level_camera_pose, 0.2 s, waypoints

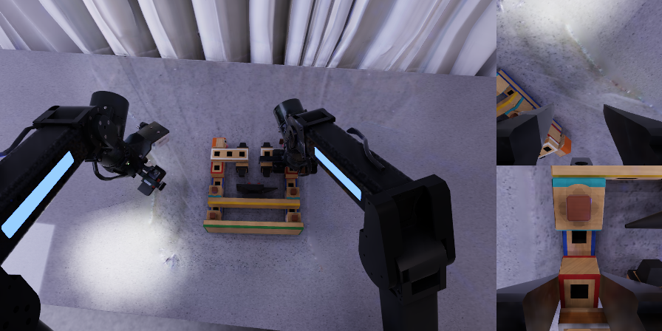R 98 675 300, 0 99 12, -100 0 3, 31. L -238 586 246, 9 99 9, -82 2 58, 57. Camera 709, -2 91 42, 100 2 0
R525669325500599512400500503031 L440646311509599509418502558057

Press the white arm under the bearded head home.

R525669325500599512400500503017 L440646311509599509418502558058
